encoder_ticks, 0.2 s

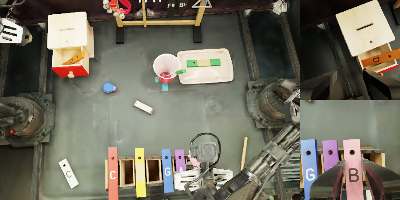R joints 41 21 -9 -22 97 133, -202 -120 154, 48 0 -87, -1 -100 -1, 27. L joints 69 -43 38 0 69 -1, 216 390 236, 41 -15 -90, -34 -94 0, 42. Camera -201 6 854, 28 0 -96, -6 -100 -1
2515,2283,1948,1796,3146,3567,27,2834,1561,2478,2050,2834,2035,42

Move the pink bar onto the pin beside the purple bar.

2513,2294,1962,1797,3134,3573,0,2834,1561,2478,2050,2834,2035,43
